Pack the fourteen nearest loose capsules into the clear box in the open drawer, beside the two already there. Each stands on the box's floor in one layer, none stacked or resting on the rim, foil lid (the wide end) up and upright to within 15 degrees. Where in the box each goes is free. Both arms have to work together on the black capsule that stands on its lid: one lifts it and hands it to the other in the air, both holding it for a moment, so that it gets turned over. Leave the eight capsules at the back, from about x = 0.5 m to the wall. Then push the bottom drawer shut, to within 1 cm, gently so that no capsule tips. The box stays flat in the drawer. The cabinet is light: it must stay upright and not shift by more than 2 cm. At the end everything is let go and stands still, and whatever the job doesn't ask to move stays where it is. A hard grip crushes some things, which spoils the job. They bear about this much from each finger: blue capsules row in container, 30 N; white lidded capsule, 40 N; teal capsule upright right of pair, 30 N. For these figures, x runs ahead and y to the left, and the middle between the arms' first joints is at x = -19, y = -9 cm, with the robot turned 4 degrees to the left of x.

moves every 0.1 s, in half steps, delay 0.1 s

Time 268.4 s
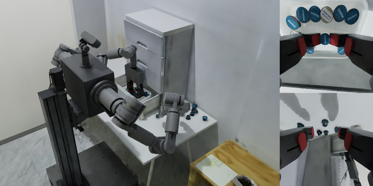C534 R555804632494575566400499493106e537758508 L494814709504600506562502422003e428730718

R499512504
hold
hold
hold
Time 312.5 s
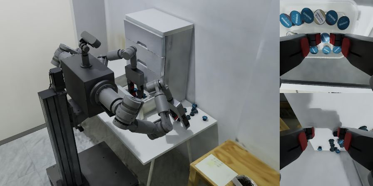C534 R576813625535590524442501581106e537748540 L495814702505600505561501421020e430731715

R486460512482444502500e523458519 L499500502500500500524
R482480514474420501500e522452521 L500500500500500500507
R478492517474406501500 L500498500500500500522
R475496521476398503500 L500498500500500500511
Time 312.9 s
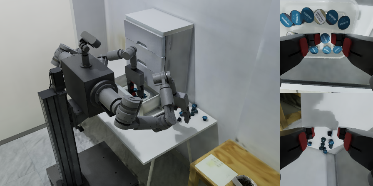C534 R572806629520595524407510537106e542737545 L495814702505600505561501421037e430731715

R476496520483402503500 L500496500500500500514
R480496518488410504500e505456528 L498492499500500500518
R486498512493438503500e494476530 L498482499500500500505
R491498509498462503500 L498470499500500500512
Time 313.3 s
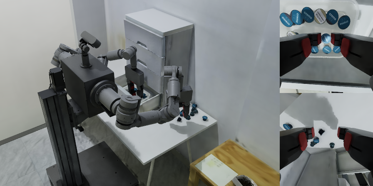C534 R569806632504597522404509475106e545728548 L494813702504600505561501421055e430730715

R495500504499484502500 L498450499500500500505
L497436498
L496416495500500500509
L493402495500500500506
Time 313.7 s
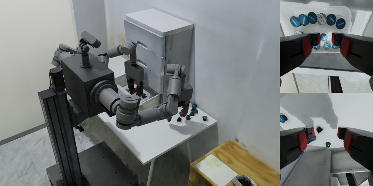C534 R568806632501598522406508468106e544728551 L493800701504600505562501421061e433723715

L491394506503504495507
L485390514507506490526
Re491510509 L481400521511508488525
Re489510509 L479410522511508488540e487452532
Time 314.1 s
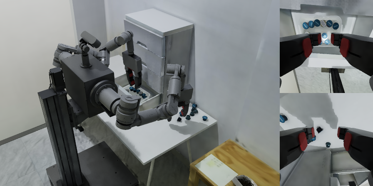C534 R568805633501598522405508468106e543728552 L491778702511599509558501419085e434714716

L481434521510508490523e483458537
L482450519507508490516
L487472511505504493507
L494488505
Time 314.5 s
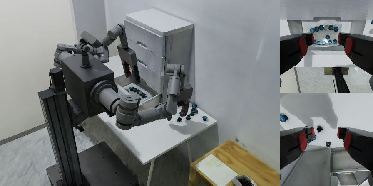C534 R568805633501598522406508468106e542729552 L488768706517598513554501416106e432708720

L499496502
Le494490508
Le494490508
hold
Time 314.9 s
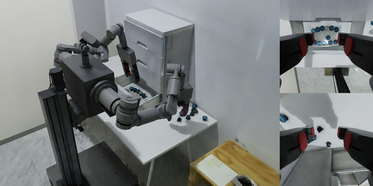C534 R568805633501598522405508468106e542729552 L488767706518597513554502416106e432707722

hold
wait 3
R496500509506500502500 L494508505502498504500
R490500517509502504500 L489518512503496507500
R479500537521506508500 L478540524505490513500
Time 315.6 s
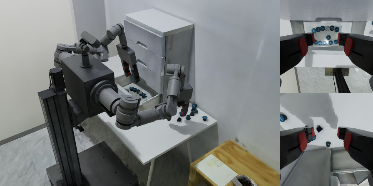C534 R567806633500597524405508468106e542731551 L487768707517598514555503417106e431707722

R472500554531510512500 L469560537508486520500
R466502564537512517500 L460574545509484526500
R462502571541512519500 L458580549510482527500
R464502568539510518500 L460578545511482525500
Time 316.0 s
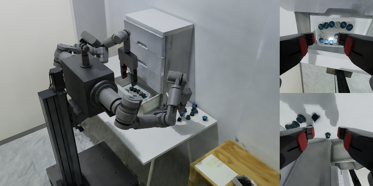C534 R560806647493587549403505477106e539744543 L479783717496597522563519425106e432710720

R467502560534510517500e456572466 L464576541511484523500
R477502543524506512500e464550482 L478570528507490515500
R485504524514504508500 L490564517504494508500e502544480
R494500513508502503500 L496536509e502534484
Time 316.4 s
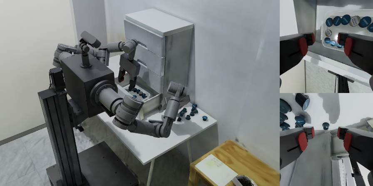C534 R555807655488577563401499483106e533755537 L474795723484595526566530431106e433715718

R499498504 L499512502
hold
hold
hold
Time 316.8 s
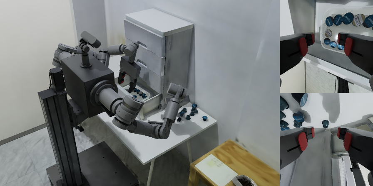C534 R555806657488575565401499483106e532756536 L473799723483595527566531432106e433719716

hold
R499504502 L500516500
R501508506 L501534498
R501518513 L501534498
R498526516 L503526500
R498530516 L505514496e504518483
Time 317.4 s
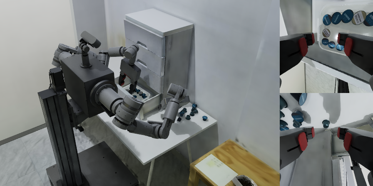C534 R555809659488575566401499483106e531757537 L474804722483595527566531432106e433722715

R498532516 L509508491e509516477
R498528513 L512504484
R497524510 L517500480
R500518507500500500495 L518500478
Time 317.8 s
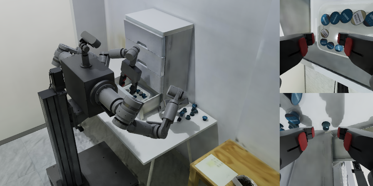C534 R555815662488575566401499483106e530758538 L476806720482595527566531432106e435723711

R501514506499500502495 L518500478
R500508503500500500492 L519500477
R499504502500500500492 L519498477
R499502502500500500492 L519498477
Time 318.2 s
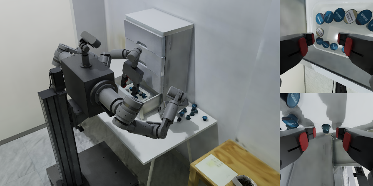C534 R555817662488575565401499484078e529758538 L479806716482595526566531432106e438721707

R499502502500500500492 L519500477
R500504503500500500495 L519500477e514494466
R500504503500500500492 L519500477e514494466
R499502504500500500492 L518500478
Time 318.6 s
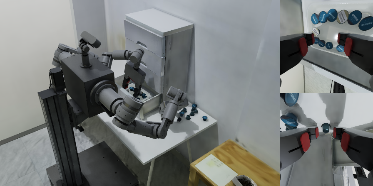C534 R555818663488575565401499483075e529758538 L483805711483595527566532432106e440719701

R499502504500500500492 L516500477
R499504504500500500492 L513498485
R499504504500500500492 L507498490
R499504502500500500492 L502492497
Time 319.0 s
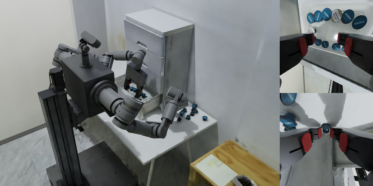C534 R554819664488575565401498483057e529758539 L485806708483595527566531432106e442717698

R500502500500500500492 L497486500
R500500500500500500492 L496464502
R500500500500500500492 L496446502
R501494498500500500492e510494493 L499424502497506493500
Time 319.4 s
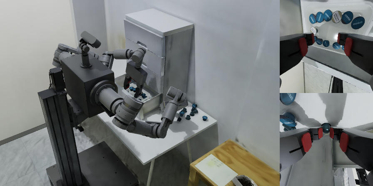C534 R554819664488575565401499483029e529758538 L485799709482595527567532432106e442715699

R501488496500500500492e513494492 L501412498494510488500
R503474490500500500493 L501406498489516477500
R502462487500500500495 L503404502486520471500
R503458485500500500495 L502412504488520469500e460484584
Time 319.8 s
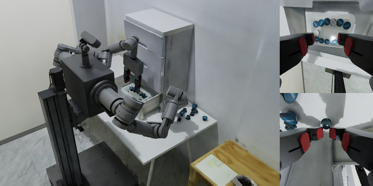C534 R554814662488575565402499483010e531757537 L487779707501598521561516423106e439712708

R504458483 L503420502489520470500e458472583
R504470488 L500444503492514480500
R502482494 L500466500495508489500
R500492497500500500506 L500484500
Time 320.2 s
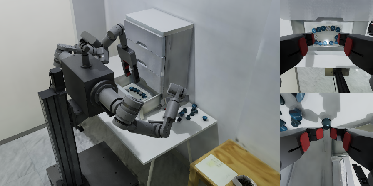C534 R555808660488575565402499483004e533755537 L487768707517598514555502416106e433710720

Le492490514
Le494490513
hold
hold
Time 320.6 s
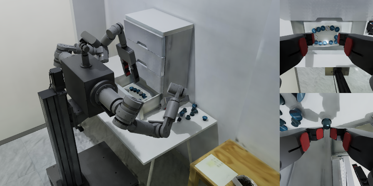C534 R555807660488575565402499483004e533755537 L487767707518598513554502416106e432708721

hold
R499506502
R499512504
R499524509
R498534513
R496532512
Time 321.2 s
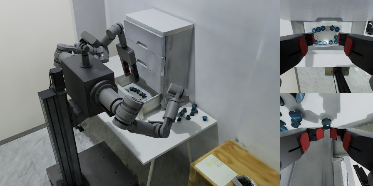C534 R555811661488575565401499483004e532756537 L487767707518598513554502416106e432708721

R497526510
R500518507
R499510504
R499504502500500500514
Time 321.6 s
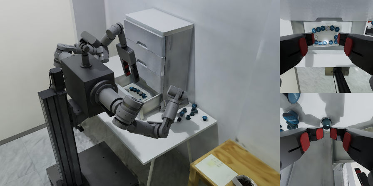C534 R555815663488575565401499483004e531757537 L487767707518598513554502416106e432708721

R500500500500500500506
R500498500500500500504
R500498500500500500511
R501500498500500500515
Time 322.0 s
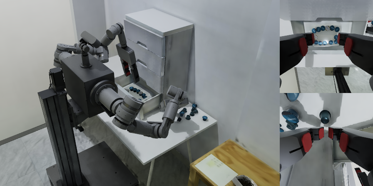C534 R555815663488574566401499483008e531757538 L487767707518598513554502416106e432708721

R500500500500500500519
R500498500500500500515
R500498500500500500529
R501496498500500500524
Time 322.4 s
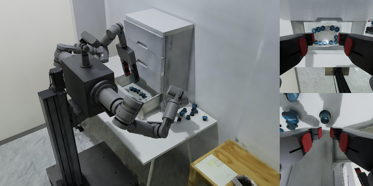C534 R555815663488574566401499483043e531757537 L487767707518598513554502416106e432708721

R501492496500500500526
R501482491500500500540
R503472490500500500539
R502460487500500500519
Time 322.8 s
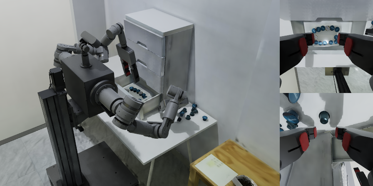C534 R554813662488575565402499483096e531756537 L487767707518598513554502416106e432708721

R503452482
R503470490
R502492497
hold
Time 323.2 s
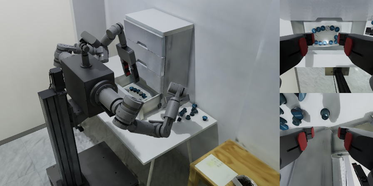C534 R555805660488574566402500483106e534755537 L487767707518598513554502416106e432708721

hold
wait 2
R499500494
R499500487
R500500473
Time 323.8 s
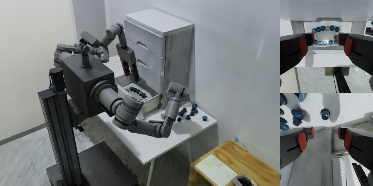C534 R555806659488575566402500483106e534755535 L487767707518598513554502416106e432708721

R501500461
R500502456
R500502456
R500502468
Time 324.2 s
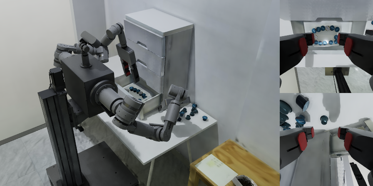C534 R555805650488574566402500483106e533757531 L487767707518598513554502416106e432708721

R499502480
R499500492
hold
hold
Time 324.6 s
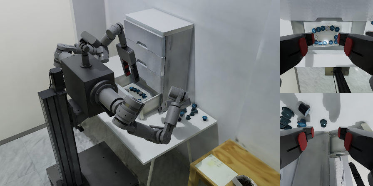C534 R555806648488575566402499483106e533759528 L487767707518598513554502416106e432708721

hold
R499506502
R499512504
R500526510
R500536514
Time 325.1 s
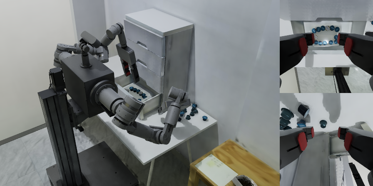C534 R555808648488575566401499483106e532759528 L487767707518598513554502416106e432708721

R497538515
R498536513
R497528510
R497520508
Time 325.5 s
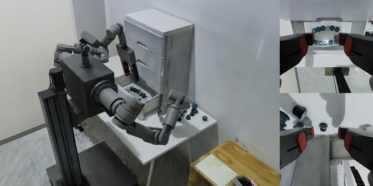C534 R555815651488575565401499483106e530761528 L487767707518598513554502416106e432708721

R499512504
R500506503
R499502502500500500495
R500502500500500500495
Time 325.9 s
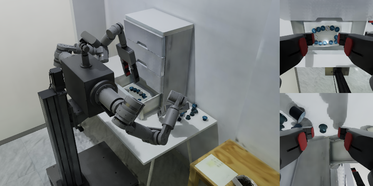C534 R554817652488575565401499483092e530761529 L487767707518598513554502416106e432708721

R500502500500500500492
R502500501500500500492
R500502503500500500492
R499502502500500500492
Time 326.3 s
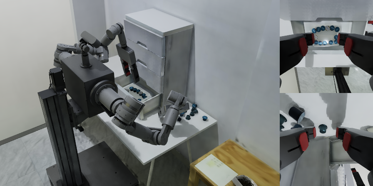C534 R554818652488575565401498483043e529761529 L487767707518598513554502416106e432708721

R500502503500500500492
R500504503500500500492
R500504503500500500492
R499504504500500500492
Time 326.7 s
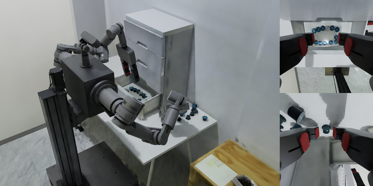C534 R554818652488575565401498483032e529761529 L487767707518598513554502416106e432708721

R499504504500500500492
R499504504500500500492
R500502503500500500494
R500504500498500499492
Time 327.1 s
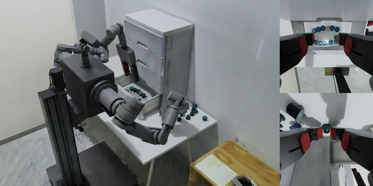C534 R554818654488574566401499484016e529761529 L487767707518598513554502416106e432708721

R500502500501500498495
hold
R500494497
R501488496
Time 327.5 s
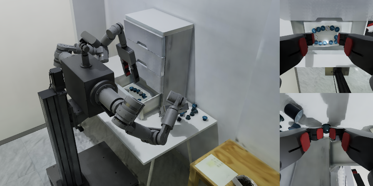C534 R554819653488575566401499483006e529762529 L487767707518598513554502416106e432708721

R503474490500500500506
R505462486
R505458486
R503458485
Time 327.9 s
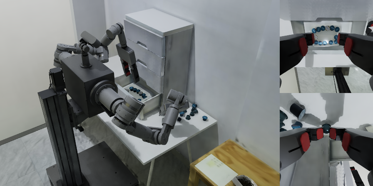C534 R554812651488575565401499483006e531760529 L487767707518598513554502416106e432708721

R502470487
R501482491
R500492497
hold
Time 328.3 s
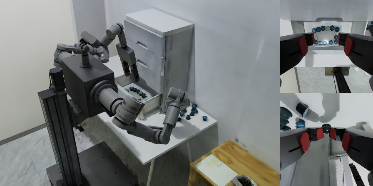C534 R554808649488575565401499483005e532759528 L487767707518598513554502416106e432708721

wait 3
R502506501
R500510503
R499520509
R496530512
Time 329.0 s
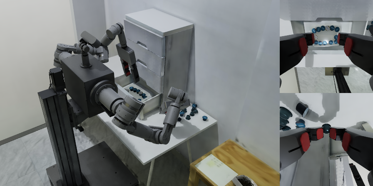C534 R555809649488574566401499483005e532759528 L487767707518598513554502416106e432708721

R498536513
R498536513
R497528510
R497520508
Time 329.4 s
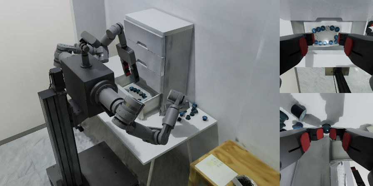C534 R554816652488575566401499484005e530761529 L487767707518598513554502416106e432708721

R499514504
R499508502
R499502502500500500514
R500500500500500500506
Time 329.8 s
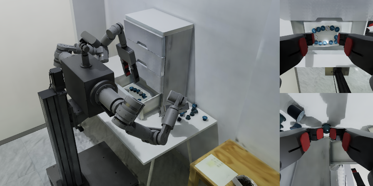C534 R554818653488575566401499483008e529762529 L487767707518598513554502416106e432708721

R500500500500500500506
hold
R500500500500500500524
R501498498500500500509
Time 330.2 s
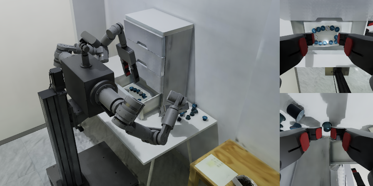C534 R554817653488574566401499484028e529762529 L487767707518598513554502416106e432708721

R500498500500500500517
R500500500500500500527
R501496498500500500524
R501492496498500499531
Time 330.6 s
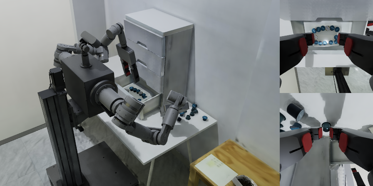C534 R554817653488574566401499484060e529761529 L487767707518598513554502416106e432708721

R500480493500500500540
R501472491500500500539
R503460485500500500518
R503452482
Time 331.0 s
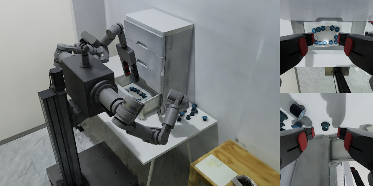C534 R554813651488575565401499483106e530760529 L487767707518598513554502416106e432708721

R503462485
R503474490
R501488496
R500496500
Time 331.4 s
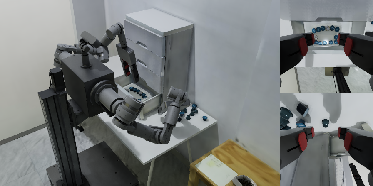C534 R554807649488575565401499483106e532759528 L487767707518598513554502416106e432708721

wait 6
R500506500
R499514502
R499526504
R497536508
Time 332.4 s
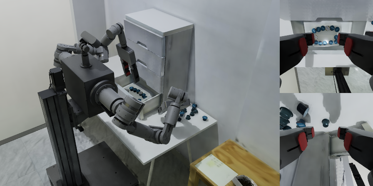C534 R555809649488575566401499484106e532760528 L487767707518598513554502416106e432708721

R497538510
R497536510
R499526509500500500492
R497520508500500500495
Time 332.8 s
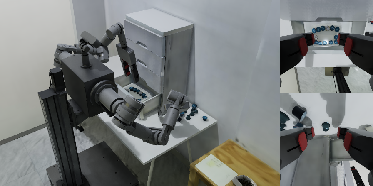C534 R554816651488575565401499484088e530761528 L487767707518598513554502416106e432708721

R498512506500498500492
R499506502500498500492
R502502501500500500492
R500502503500500500492
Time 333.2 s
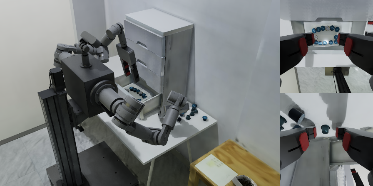C534 R554818651488575565401498483040e529762528 L487767707518598513554502416106e432708721

R500504503500500500492
R498504503500500500492
R499504502500500500492
R500504503500500500492
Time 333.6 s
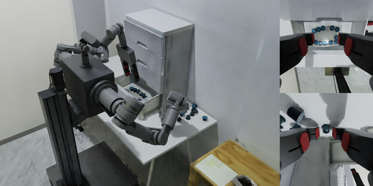C534 R554818652488575565401498483030e529762529 L487767707518598513554502416106e432708721

R499504504500500500492
R499504504500500500492
R500502503500500500493
R500502500500500500496
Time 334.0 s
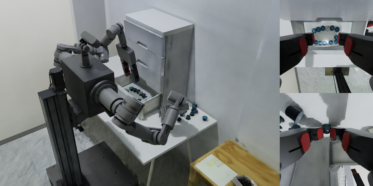C534 R554819653488575565401498483015e529762529 L487767707518598513554502416106e432708721

R500502500500500500495
hold
R501494498
R501488496
